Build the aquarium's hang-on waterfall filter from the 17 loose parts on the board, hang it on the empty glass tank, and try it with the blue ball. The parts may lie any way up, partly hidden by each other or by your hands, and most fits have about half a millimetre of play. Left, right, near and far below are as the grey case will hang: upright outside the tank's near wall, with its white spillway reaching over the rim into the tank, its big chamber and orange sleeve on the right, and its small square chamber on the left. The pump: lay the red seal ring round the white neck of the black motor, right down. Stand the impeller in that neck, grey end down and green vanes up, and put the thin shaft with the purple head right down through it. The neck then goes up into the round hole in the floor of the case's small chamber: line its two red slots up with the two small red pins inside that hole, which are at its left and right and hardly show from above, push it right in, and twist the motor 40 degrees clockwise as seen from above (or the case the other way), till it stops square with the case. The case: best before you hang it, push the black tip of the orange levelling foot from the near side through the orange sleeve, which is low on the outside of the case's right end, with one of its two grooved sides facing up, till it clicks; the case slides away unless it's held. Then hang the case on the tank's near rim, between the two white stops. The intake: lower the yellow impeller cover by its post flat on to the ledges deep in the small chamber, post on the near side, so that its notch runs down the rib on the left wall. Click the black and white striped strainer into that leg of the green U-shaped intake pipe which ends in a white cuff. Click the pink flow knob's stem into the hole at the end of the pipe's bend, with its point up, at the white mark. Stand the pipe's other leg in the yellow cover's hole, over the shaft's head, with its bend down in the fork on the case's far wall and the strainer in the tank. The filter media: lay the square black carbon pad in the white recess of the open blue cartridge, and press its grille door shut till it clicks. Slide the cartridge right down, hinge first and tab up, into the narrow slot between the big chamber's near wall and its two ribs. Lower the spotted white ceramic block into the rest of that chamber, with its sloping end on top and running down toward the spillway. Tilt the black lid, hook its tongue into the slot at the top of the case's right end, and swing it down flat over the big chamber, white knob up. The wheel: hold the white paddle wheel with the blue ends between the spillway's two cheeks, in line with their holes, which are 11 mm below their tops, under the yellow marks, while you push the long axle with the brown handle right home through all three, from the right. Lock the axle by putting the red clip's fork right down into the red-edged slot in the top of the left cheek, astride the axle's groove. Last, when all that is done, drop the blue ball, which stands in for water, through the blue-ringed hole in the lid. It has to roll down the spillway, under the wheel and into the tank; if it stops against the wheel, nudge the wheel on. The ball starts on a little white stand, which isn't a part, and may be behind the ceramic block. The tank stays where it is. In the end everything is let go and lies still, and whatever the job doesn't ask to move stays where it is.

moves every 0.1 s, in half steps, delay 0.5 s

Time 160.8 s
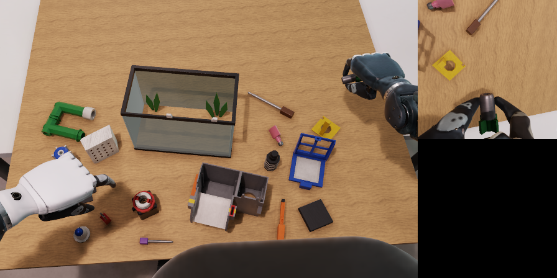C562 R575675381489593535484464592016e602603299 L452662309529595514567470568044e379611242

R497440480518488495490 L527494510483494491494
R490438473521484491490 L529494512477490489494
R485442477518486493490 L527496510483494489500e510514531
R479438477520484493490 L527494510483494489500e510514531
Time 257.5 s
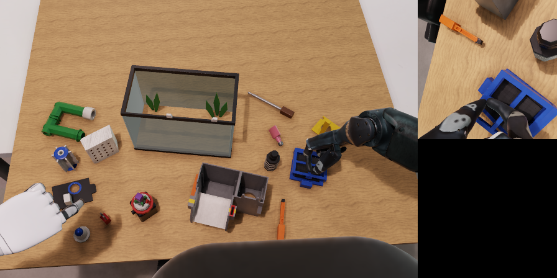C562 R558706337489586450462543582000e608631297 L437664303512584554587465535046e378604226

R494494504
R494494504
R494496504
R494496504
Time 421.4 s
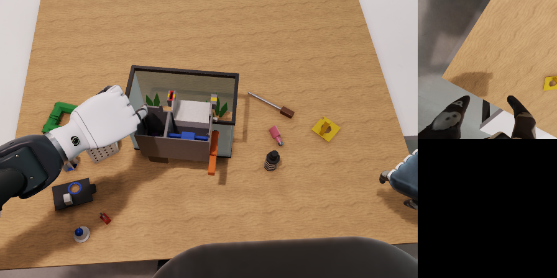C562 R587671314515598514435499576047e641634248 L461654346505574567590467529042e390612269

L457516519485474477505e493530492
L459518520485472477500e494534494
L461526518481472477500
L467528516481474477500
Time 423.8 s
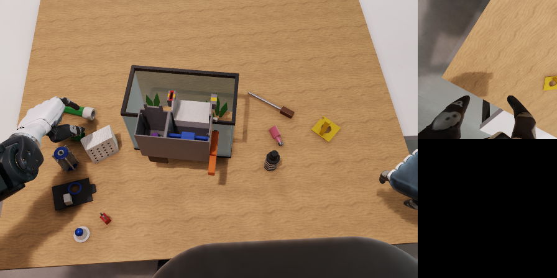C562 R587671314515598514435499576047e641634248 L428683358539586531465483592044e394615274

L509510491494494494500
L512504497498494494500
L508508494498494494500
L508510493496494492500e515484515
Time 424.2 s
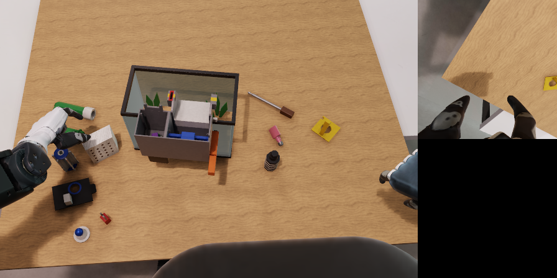C562 R587671314515598514435499576047e641634248 L430688355544584530454492588044e395616276

L504510492496496496500e515482513
hold
L506492504
L502496502
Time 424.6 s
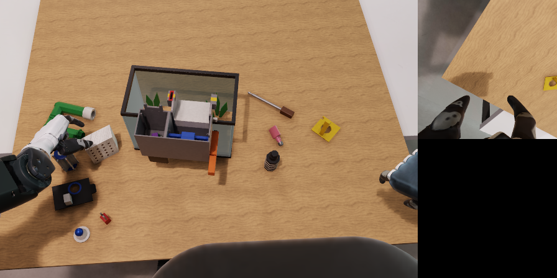C562 R587671314515598514435499576047e641634248 L430691353546584530449497586044e396614278

hold
hold
hold
hold
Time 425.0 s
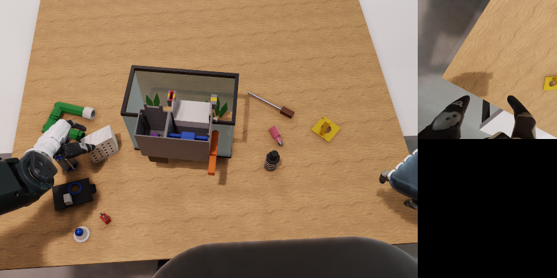C562 R587671314515598514435499576047e641634248 L431692352547583529448500585044e398613279

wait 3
L506512504
L509522509502502498500
L511528509
L506524504e523498523
L506518502e527490524
L506512504
L506510506
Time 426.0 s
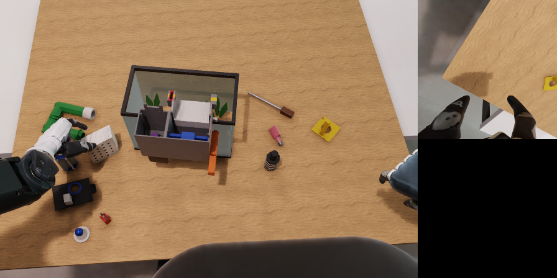C562 R587671314515598514435499576047e641634248 L432692353548583530448499585044e399613280

L506514504
L504516504e517502515
L504514500e517498515
L502506500
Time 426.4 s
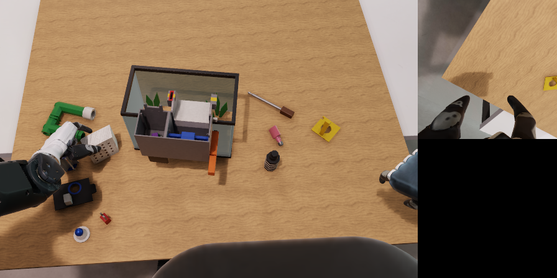C562 R587671314515598514435499576047e641634248 L433697353548582530448500585044e402614283

hold
hold
hold
hold
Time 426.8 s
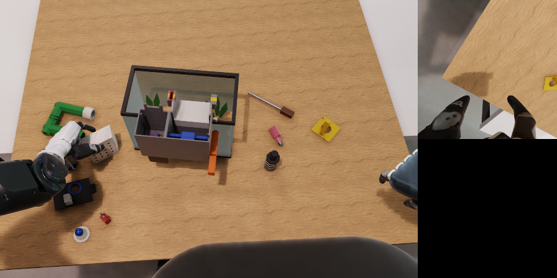C562 R587671314515598514435499576047e641634248 L434699354549582530448500585044e404615285

hold
L500500500500500500460
L500502500500500500460
L500500500500500500472
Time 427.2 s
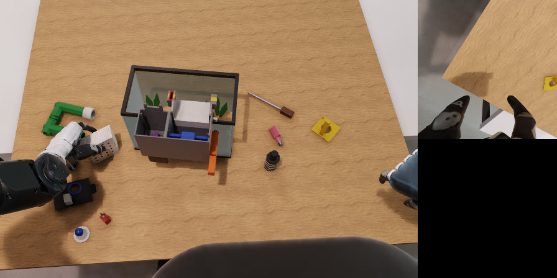C562 R587671314515598514435499576047e641634248 L435700354548582530448499586044e405614286

L500500500500500500472
L498502500500500500472
L490462493
L481424485498500502490
L482432495
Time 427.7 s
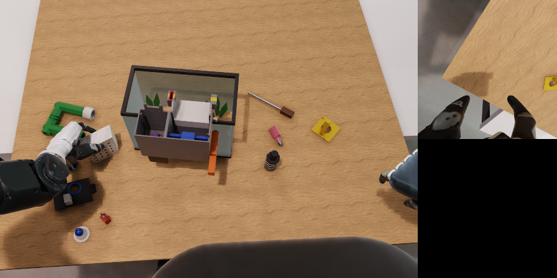C562 R587671314515598514435499576047e641634248 L435699355548582530448499586033e405614286

L490460507
L498492502
L500502496
L500502496
hold
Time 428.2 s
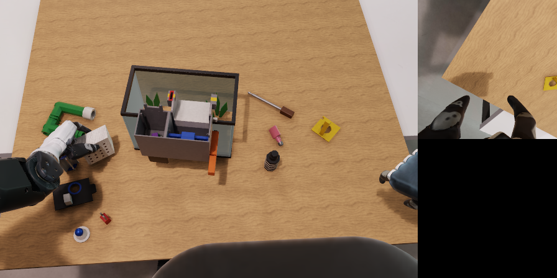C562 R587671314515598514435499576047e641634248 L433693353548583529448500586033e403609284

hold
hold
hold
hold
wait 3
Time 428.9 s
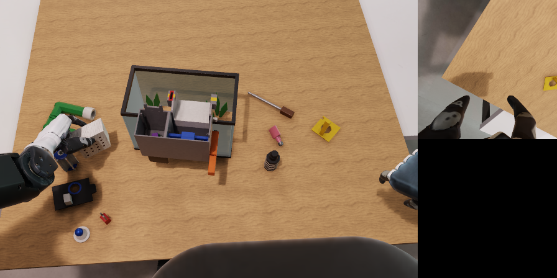C562 R587671314515598514435499576047e641634248 L432690353547583530448499585033e402606282

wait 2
R488502499491496511500 L510496475502516500490
R474506498482494527500 L521494449502534500490
R472504506480494531500 L524494437502538500490
R469504508480494531500 L522492441504536502490
R469502508480496531500 L535496446506536500490
R470504504478496531500 L545500449508536498490e477516477
R482504503487498519500 L532504468504522498490e481520483
R482504505489498519500 L530510466502520496490
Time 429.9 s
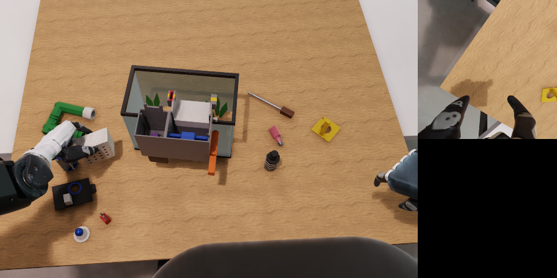C562 R584672313504600506433498574047e640635249 L436690347551583522463498593033e400605280

R474504500482496525500 L543512457506530498490
R480506503485498519500 L540508462504524498490
R478506503485498521500e491512513 L540508462504522498490
R474506500482498525500e491516515 L549506457508528496490e492524496
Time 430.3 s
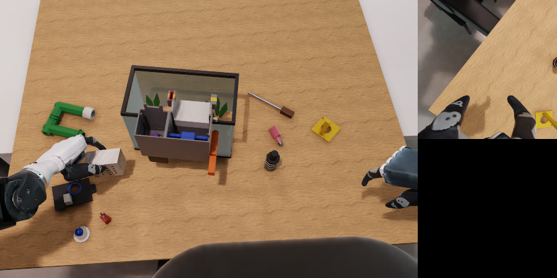C562 R579672313484598491432495573047e639640252 L443689337555583512487494599033e396605275

R482504505487500519500 L544506463506524496490e490524495
R478502505487500519500 L542506461506522494490
R474504500483500523500 L547506453510526495490
R478506501485498521500 L545504459508524494490
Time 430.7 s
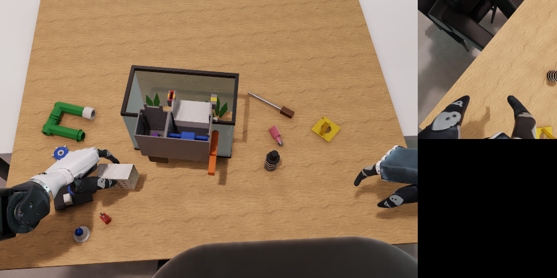C562 R574673313468592478431493572047e637644255 L451690329556583505506490599033e394608274

R478508501485498521500 L545504457508524494490
R472506500480500525500 L551498451512528493490
R476506501485500519500 L543500457508522493490
R476506501483500519500 L543498455510522493490
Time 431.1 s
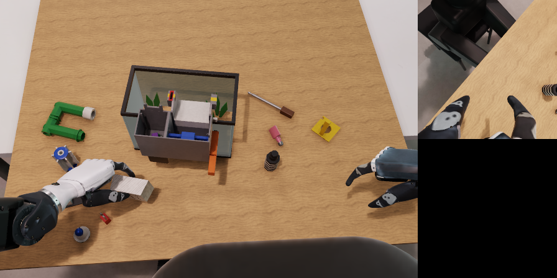C562 R571674313457585471433491573047e635646257 L459691322558582501522484596033e394611274

R472504500478502525500 L549494449518526493490
R478506501485502519500 L539498458512520495490e498526500
R476508499483502521500 L539496456512518493490e498530500
R472508498476502525500 L545490451521522491490
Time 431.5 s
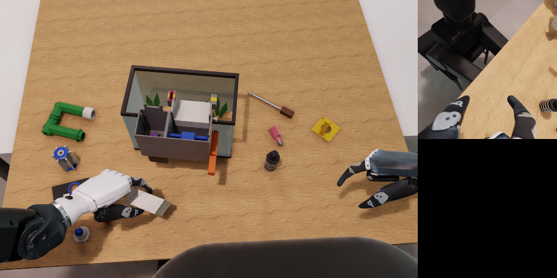C562 R567675313445574461434490575047e633652259 L468690314560580497538476589033e394614275

R478512499481502517500e488518507 L536492460512518493490
R476510499481502519500 L538490462517516491490
R474504500476504525500 L545482457529520490490
R468508502472504528500 L551480445529522488490
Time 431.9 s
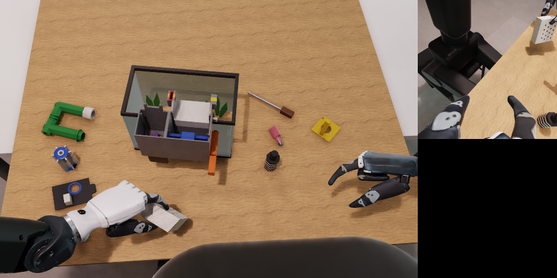C562 R563674314435561455436489576047e630656261 L476689306562578496550465579033e395618277

R464514498468504528500 L549478449529520488490
R462514498468504526500 L545476457533514488490e500552496
R462512498468506526500 L542476463535512486490e495560488
R464510498468506526500 L534476470533506488490
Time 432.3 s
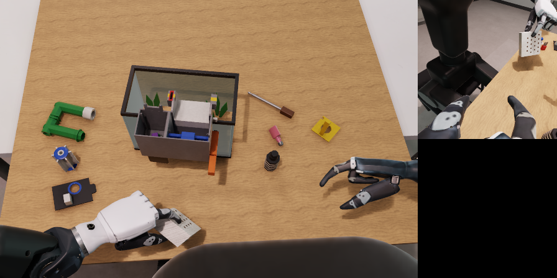C562 R559675313427544448439491579047e627661262 L483687298564576499558452566033e396622277

R464514496466506526500 L530478476533500490490
R464514496466506524500 L521476487533494488490e468618406
R462512494466504524500e479530491 L513484491531488490490
R462510494466504524500e479528489 L510486493531486492490
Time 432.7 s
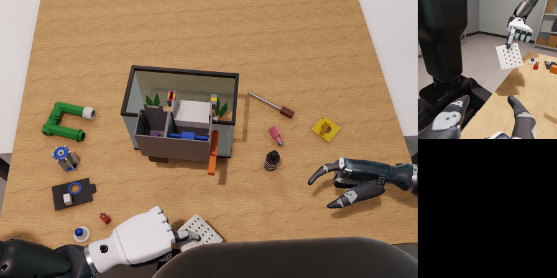C562 R552676314419518444443496582047e622668262 L492681290570570510561433543033e396630277

R464510496467504520500 L512482497531486492490
R466510496465506520500 L508484504528484494490
R464510494465504520500 L503484510528482496490
R462510492465504520500 L499488516530478498490
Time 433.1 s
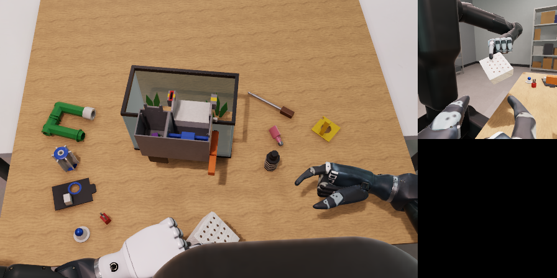C562 R546677313416492447446505584047e618674261 L498675288574562528558421520033e392648266

R462510494465504520500 L497490518528476500490e526570439
R462510492463502520500 L493496522524474501490
R462510492463502518500e489514487 L489500523524472501490
R464508492463502516500e494508492 L486500525524472503490e531556446
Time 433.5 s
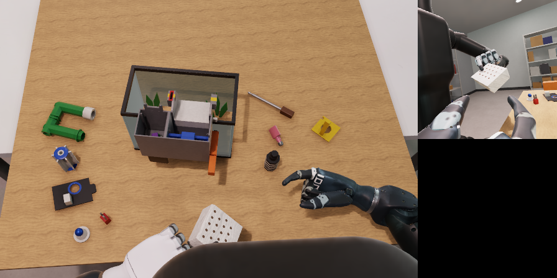C562 R540678314417468455448518584047e614680258 L500671289571551549556417505033e393662255

R468508494465502514500 L484502527524470505490
R468504498465502514500 L484506527522470507490
R464508494463500514500e492508496 L486510529519470509490
R462506492463500514500e498502500 L494516534519468509490e564564444
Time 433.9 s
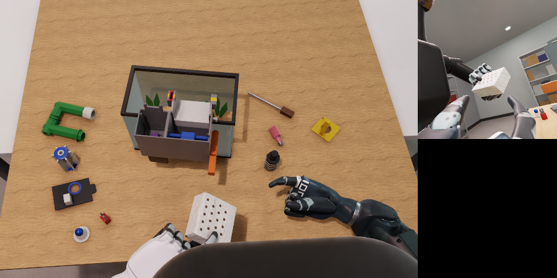C562 R533679313421447469447532579047e610685255 L499669294560539570558419496033e397674245

R466506494465500512500 L502524538517468509490e582574439
R470500498467500512500 L508538541513468509490
R466502496465498512500e494502506 L511542543513468511490
R462504492463496512500e497498512 L510524527508482506490e574542462
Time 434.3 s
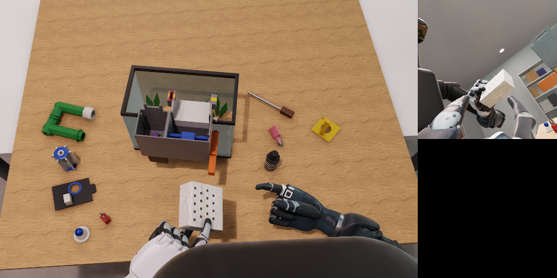C562 R527680313427433487445546569047e608687253 L495669300541528587565424494033e403683238

R466502496465496510500 L508506506502494498490e553528459
R470494502467496510500
R466498498465496510500e493498518
R462498496465494510500e495494524 Le528512474
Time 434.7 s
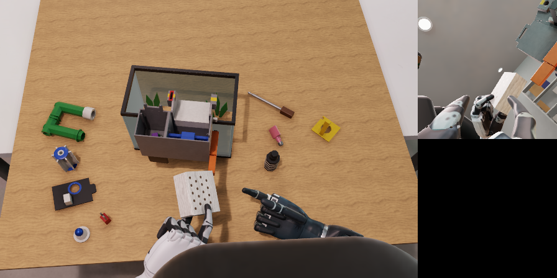C562 R521681313433426506440558555047e607688253 L495674308518517597573432498033e415693230

R466494502467494508500 Le534514468
R472492504471494508500
R472494498476494507500
R474498498478494505500e495494524
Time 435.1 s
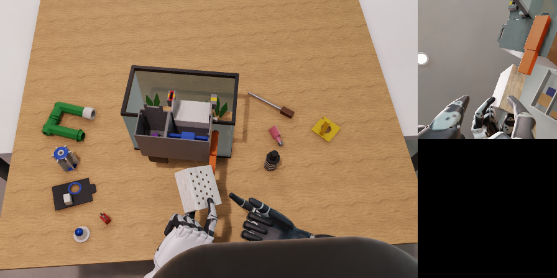C562 R515683313439425526435566537047e605689254 L496677310512516598574432502033e425698225

R484496499488496505500e501490524 Le523508481
R488494501492496504500 Le527510478
R490496505488498503500
R486498501486496503500
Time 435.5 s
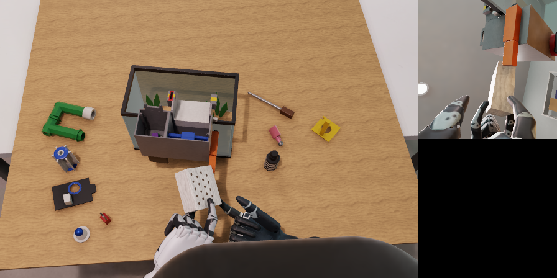C562 R509683313441430541430569517047e604688257 L496677310512516598574433502033e428700222

R484500499484496503500
R486498499488496503500
R492496498e499494514 Le515504491
R496498500e501494512 Le515504491
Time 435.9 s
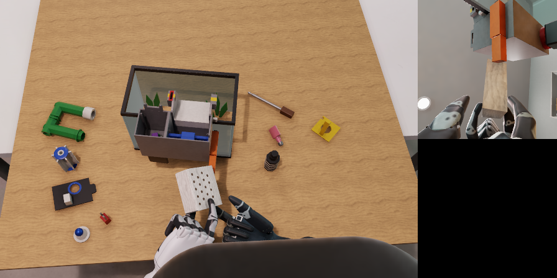C562 R506683313442433547427568507047e603688260 L496677310513515598574433501033e431701219

R498496502
R502496504
hold
hold
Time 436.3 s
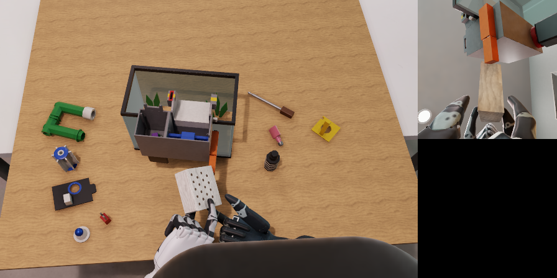C562 R503683313442437552426567499047e602688261 L496677310513515598574433501033e432701219

hold
hold
hold
hold
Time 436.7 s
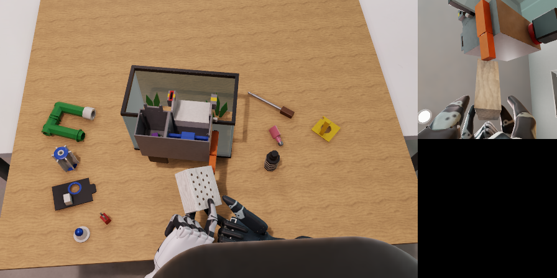C562 R503683312442437552426567498047e602687263 L496677310512515598574433501033e433702218

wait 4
R491488513502502500500
R482478527
R474470528
R471470520
R479482511
R488492501
R494500498
R496502498
